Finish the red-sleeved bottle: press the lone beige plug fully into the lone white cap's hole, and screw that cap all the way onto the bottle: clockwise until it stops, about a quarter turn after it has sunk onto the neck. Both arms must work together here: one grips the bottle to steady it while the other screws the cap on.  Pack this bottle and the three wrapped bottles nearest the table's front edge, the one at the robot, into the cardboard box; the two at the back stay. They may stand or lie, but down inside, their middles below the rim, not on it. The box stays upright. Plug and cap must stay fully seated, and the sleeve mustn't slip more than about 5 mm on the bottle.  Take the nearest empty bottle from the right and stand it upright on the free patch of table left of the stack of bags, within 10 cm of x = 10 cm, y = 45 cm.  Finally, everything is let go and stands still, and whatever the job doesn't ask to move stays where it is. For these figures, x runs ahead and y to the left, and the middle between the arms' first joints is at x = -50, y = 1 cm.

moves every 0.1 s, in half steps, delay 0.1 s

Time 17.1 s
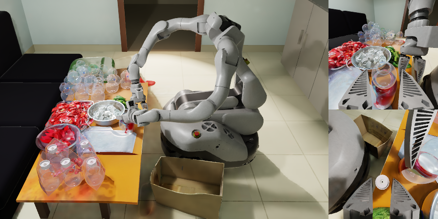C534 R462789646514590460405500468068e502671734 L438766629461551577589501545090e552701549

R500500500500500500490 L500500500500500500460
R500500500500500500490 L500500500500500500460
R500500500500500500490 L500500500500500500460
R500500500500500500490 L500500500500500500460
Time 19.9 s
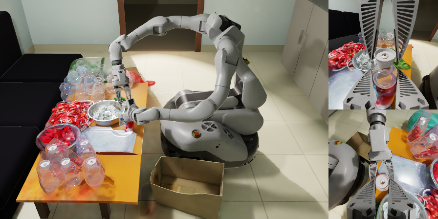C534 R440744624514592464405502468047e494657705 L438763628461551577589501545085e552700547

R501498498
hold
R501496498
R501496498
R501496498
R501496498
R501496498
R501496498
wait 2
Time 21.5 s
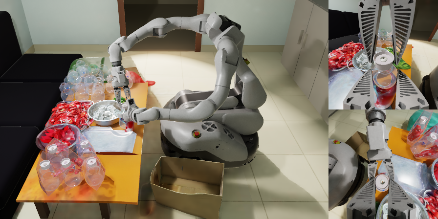C534 R440747624514592464405502468047e495660703 L438763628461551577589501545085e552700547

R500524500
R500520500500504500500
R498516499500508500500 L501498503
R498510499500518500500e495476527 L502498504
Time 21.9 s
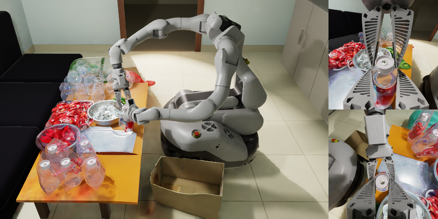C534 R440750624514592464405502470047e495660705 L438763628460551576589501546085e552699547

R498504499500528500500e494468539 L502498504
R497496501501532503500 L500494507
R497496501501532503500 L500494507
R499496502501532503500 L500494507
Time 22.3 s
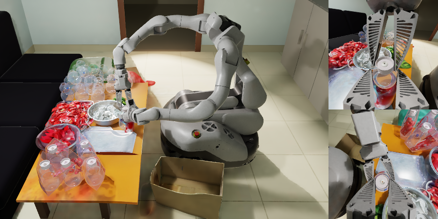C534 R440751624506592462401502488047e494657710 L438764627460551576589501546085e552699547

R499498502499532502500 L500494507
R499498502500532500500 L501494506
R499500502500530500500 L503496507
R500502500500522500500e502518508 L503498507
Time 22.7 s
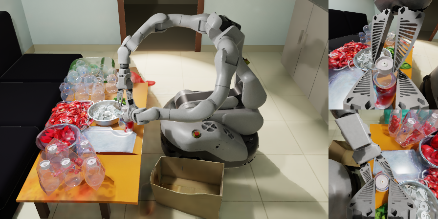C534 R439751624496592462401500511047e494655714 L437763628460551576589501546085e552699547

R502502501500514500500e502520504 L503500507
R502506501500508500500 L504500505
R501504498 L504500505
L504500505
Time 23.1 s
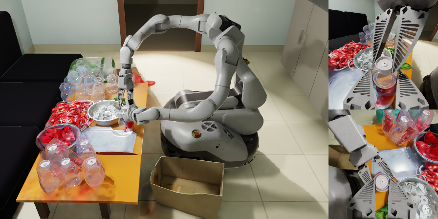C534 R439750624492592463402500520047e494658715 L437763628460551576589501546085e552699547

L504500505
L504500505
L504500505
L504500505
L504500505
L504500505
L504500505
L504500505
L504500505
L504500505
R501504498500506500500 L504500505
R500504500500514500500 L504500505
R502504501499524502500 L504500505
R502504501499532502500 L504500505
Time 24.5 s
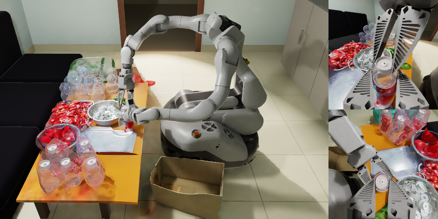C534 R439750624488592464404499529047e495660715 L437763628460551576589501546085e552699547

R503504502500534500500 L504500505
R502506501502532501500 L504502505
R502508501502532501500 L505504503
R503508499500534500500 L507504504
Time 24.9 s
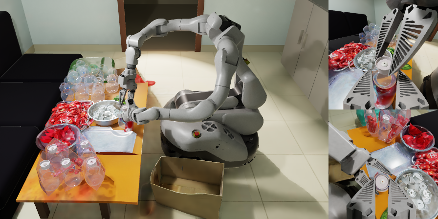C534 R439750624478592468415498552047e496666715 L437762628460551576589502546085e552699547

R503508499500534500500e503512502 L507504504
R503508499500532500500e501502506 L505504503
R497498498501528503500 L502498504
R497500498499524502500
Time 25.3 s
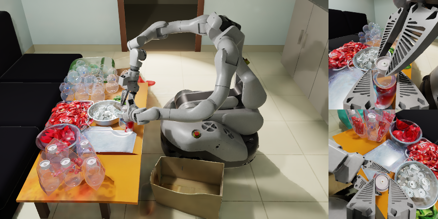C534 R439751624471592474428497570047e496669714 L437763628460551576589501546085e552699547

R499502497499522502500
R499502497499524502500
R499504497499524502500e496486502 L503502502
R499504497500522500500e493476503 L503502502
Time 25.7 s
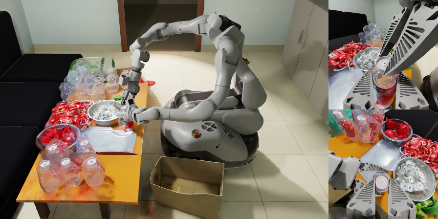C534 R439751624467592478439497579047e497670714 L438763628460551576589501546085e552699547

R496494500499520502500 L500494504
R497494498499520502500 L500494504
R498500499499522502500 L502498504
R498502499500522500500e490458494 L502500504
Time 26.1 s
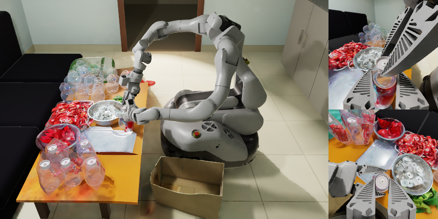C534 R439751624464592483451497587047e496667714 L437763628460551576589501546085e552699547

R498498499502522501500e487442490 L502498504
R494490499501522503500 L500492504
R495492497500522504500 L498492503
R496496500501522503500e494452480 L500494504
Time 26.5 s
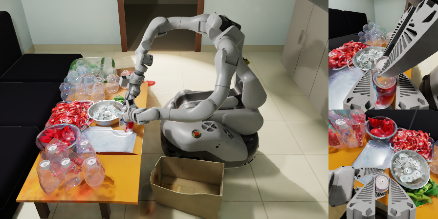C534 R439752623461591490467496594047e494659712 L438764628460551576589501546085e552700547

R496494500501522503500 L500494504
R495492497499522502500 L500494504
R497496498499522502500 L501494503
R496496500501522503500e499460468 L501496503
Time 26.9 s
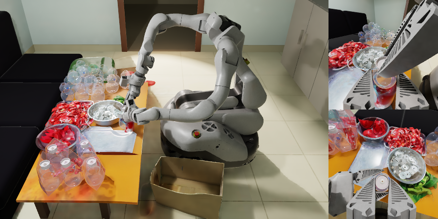C534 R439751624459591496482496598047e494652707 L438764628460551576589501546085e552700547

R497496498501518503500e500466469 L501496503
R495494497499514502500 L498494503
R495496497499508502500 L500494504
L501496503
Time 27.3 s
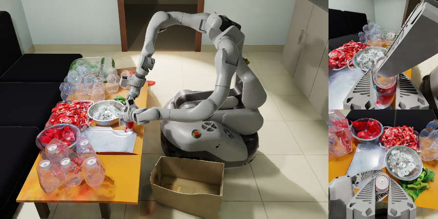C534 R439751624458591501491495599047e494648703 L438764628460551576589501546085e552700547

L501498503
L502498504
L502498504
L501498503
L501498503
L502498504
L502498504
L502498504
L502498504
L502498504
L502498504
R498500499498506499500 L502498504
R498500499498510499500 L502498504
R498500499500514500500 L502498504
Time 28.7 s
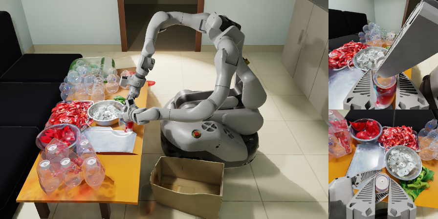C534 R439751623458591502494495600048e494647702 L438764628460551576589501546085e552699547

R498498499499518502500 L501498503
R498498499499514502500 L501496503
R498498499499510502500 L501496503
R498498499500506500500 L501496503
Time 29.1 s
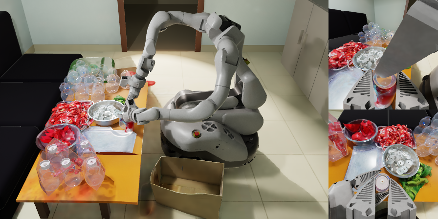C534 R439751624458591505502495600048e494646699 L438764628460551576589501546085e552700547

L501496503
L501496503
L500498504
L500498504
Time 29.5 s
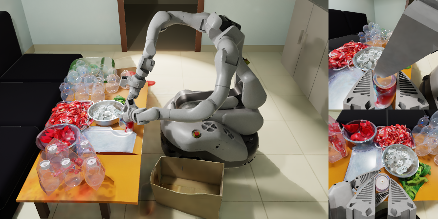C534 R439751623458591506503495600048e494645698 L438763628460551576589501546085e552700547

L502498504
L502498504
L502498504
L502498504
L502498504
L502498504
L502498504
L502498504
R498500499500502500521 L502498504
R498500499500502500521 L502498504
R500502500500502500513
hold
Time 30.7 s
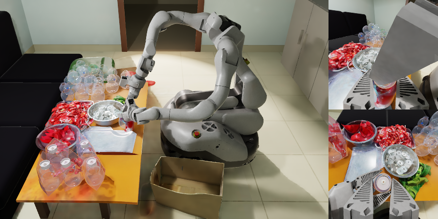C534 R438751623458590506504495600066e494645697 L438763628460551577589501545085e552699547

hold
hold
hold
R503492502500496500500
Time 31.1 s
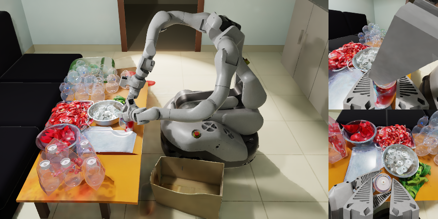C534 R439751623458591506504495600067e494645698 L438763628460551577589501545085e552700547

R506482501500492500500
R514462504500482500500
R518444504500474500500
R514440523499474506500 L505498489
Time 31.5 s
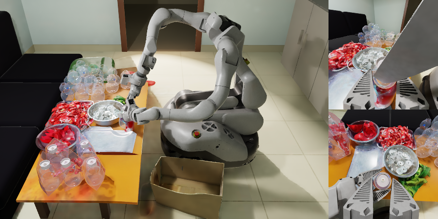C534 R441747623458591502496495600067e494640702 L438763628461551577589501545085e552699546

R508448540497476512500 L508494479
R497468576493486522500 L521482454
R488480599490494531500 L531476435
R491486617488496535500 L542480406500484500490
